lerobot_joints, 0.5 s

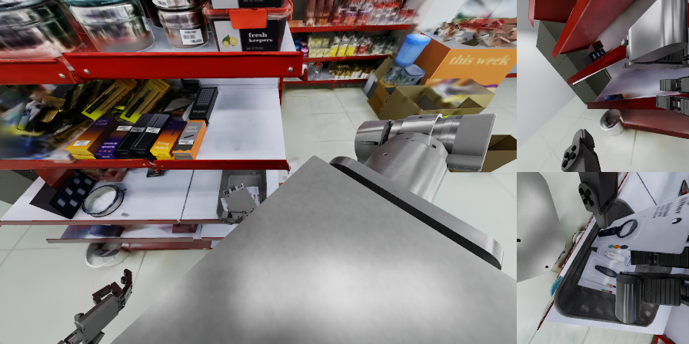R joints -122 114 -134 69 -139 -71 -70, 342 -173 106, 20 10 -97, -68 73 -7, 34, tips -59 -69 135, -66 -109 132, -43 -129 132, -6 -90 64. L joints -110 -69 -141 3 -43 -70 59, 494 432 -31, 85 45 -28, 41 -89 -21, 129, tips -62 47 147, -94 191 126, -74 219 119, -11 105 32. Torso joints 15. Base. Head -45 55. Camera 43 -43 797, 42 -40 -81, -70 -71 -2
{"right_j1.pos": -122.2, "right_j2.pos": 114.2, "right_j3.pos": -134.4, "right_j4.pos": 69.0, "right_j5.pos": -138.7, "right_j6.pos": -71.5, "right_j7.pos": -70.4, "right_grip.pos": 28, "right_thumb_x.pos": -59.2, "right_thumb_y.pos": -68.7, "right_thumb_z.pos": 134.8, "right_index_x.pos": -66.2, "right_index_y.pos": -109.3, "right_index_z.pos": 131.7, "right_middle_x.pos": -43.1, "right_middle_y.pos": -128.6, "right_middle_z.pos": 131.8, "right_ring_x.pos": -5.5, "right_ring_y.pos": -90.2, "right_ring_z.pos": 64.3, "left_j1.pos": -110.1, "left_j2.pos": -68.8, "left_j3.pos": -141.2, "left_j4.pos": 3.0, "left_j5.pos": -43.4, "left_j6.pos": -70.0, "left_j7.pos": 58.7, "left_grip.pos": 100, "left_thumb_x.pos": -62.1, "left_thumb_y.pos": 47.3, "left_thumb_z.pos": 146.6, "left_index_x.pos": -94.4, "left_index_y.pos": 191.3, "left_index_z.pos": 126.1, "left_middle_x.pos": -73.7, "left_middle_y.pos": 218.9, "left_middle_z.pos": 119.2, "left_ring_x.pos": -11.1, "left_ring_y.pos": 104.7, "left_ring_z.pos": 32.2, "t1.pos": 15.4, "forward.pos": 0.0, "left.pos": 0.0, "turn_left.pos": 0.0, "pan.pos": -44.9, "tilt.pos": 54.9}

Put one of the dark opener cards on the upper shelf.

{"right_j1.pos": -122.1, "right_j2.pos": 114.7, "right_j3.pos": -134.4, "right_j4.pos": 68.1, "right_j5.pos": -139.1, "right_j6.pos": -71.9, "right_j7.pos": -71.1, "right_grip.pos": 27, "right_thumb_x.pos": -59.3, "right_thumb_y.pos": -69.1, "right_thumb_z.pos": 134.5, "right_index_x.pos": -65.8, "right_index_y.pos": -108.5, "right_index_z.pos": 131.1, "right_middle_x.pos": -42.9, "right_middle_y.pos": -128.2, "right_middle_z.pos": 131.6, "right_ring_x.pos": -5.6, "right_ring_y.pos": -90.1, "right_ring_z.pos": 63.9, "left_j1.pos": -110.1, "left_j2.pos": -68.8, "left_j3.pos": -141.2, "left_j4.pos": 3.0, "left_j5.pos": -43.4, "left_j6.pos": -70.0, "left_j7.pos": 58.7, "left_grip.pos": 100, "left_thumb_x.pos": -61.6, "left_thumb_y.pos": 47.1, "left_thumb_z.pos": 146.6, "left_index_x.pos": -94.6, "left_index_y.pos": 191.6, "left_index_z.pos": 126.0, "left_middle_x.pos": -73.6, "left_middle_y.pos": 218.8, "left_middle_z.pos": 119.3, "left_ring_x.pos": -11.1, "left_ring_y.pos": 104.7, "left_ring_z.pos": 32.2, "t1.pos": 15.4, "forward.pos": 0.0, "left.pos": 0.0, "turn_left.pos": 0.0, "pan.pos": -44.8, "tilt.pos": 54.9}
